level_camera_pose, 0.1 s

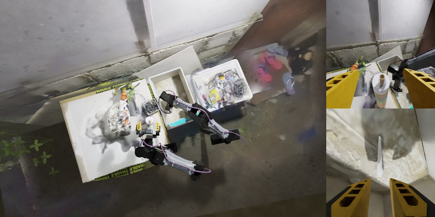R 79 1500 160, 6 96 26, -95 -3 32, 33. L -85 1106 -32, 4 12 99, 100 0 -4, 87. Camera 1367, 0 100 5, 100 0 0
R520875290506596526405497532033 L479777242504512599600500496087

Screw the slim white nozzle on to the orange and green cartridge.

R520877290508596526406499533032 L478781243504513599600500496086
